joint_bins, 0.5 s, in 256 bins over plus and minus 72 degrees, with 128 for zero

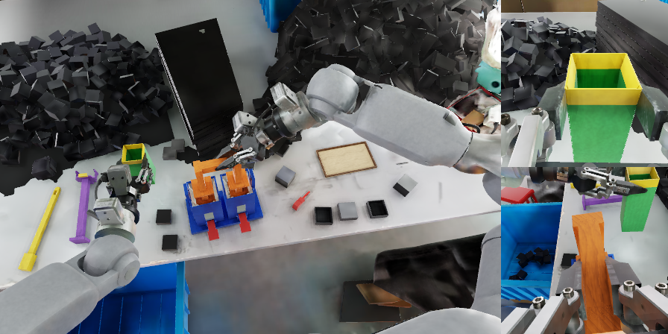R joints 19 42 -49 90 57 -28 -51, 515 21 264, 4 81 -59, 100 -6 -1, 20. L joints 141 32 -80 -112 -89 -20 -38, 631 212 207, 94 -19 -27, -20 -98 0, 50. Camera 119 69 941, 47 -15 -87, -30 -95 0

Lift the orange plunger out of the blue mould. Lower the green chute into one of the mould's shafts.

142 120 134 128 133 114 118 21 103 111 127 138 129 153 211 103
